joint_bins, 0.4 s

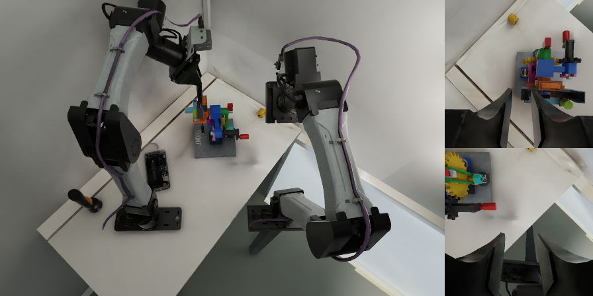R joints 8 59 71 -67 -1 6, 220 -170 235, 57 9 -82, 5 -100 -7, 39. L joints -10 99 107 -79 49 69, 329 42 272, 9 -78 -62, -100 -7 -5, 23. Camera -192 -8 837, 47 -2 -88, -2 -100 1

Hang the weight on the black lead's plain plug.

135 126 83 189 152 166 117 135 88 101 146 105 99 69
